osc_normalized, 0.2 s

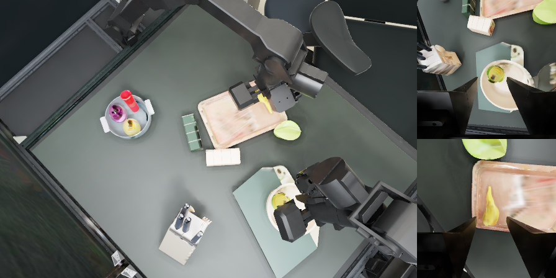R -133 -57 53, -6 1 -100, 95 -31 -6, 55. L 49 172 135, 27 -33 -90, -86 34 -38, 53. Camera 150 24 756, -12 -13 -98, -70 72 -1

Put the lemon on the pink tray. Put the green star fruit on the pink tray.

[0.001, 0.002, 0.044, 0.000, 0.000, 0.000, -0.29, 0.000, 0.000, 0.070, 0.000, 0.000, 0.000, -0.24]
